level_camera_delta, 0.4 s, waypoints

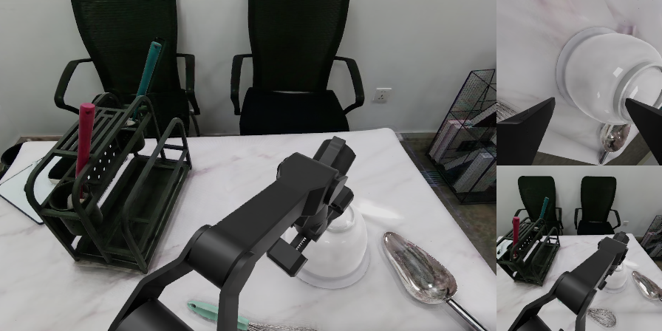R 133 515 324, 22 95 24, 65 -33 69, 86. Camera 642, 1 70 71, 100 -1 0

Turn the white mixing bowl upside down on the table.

R487483487497500502499
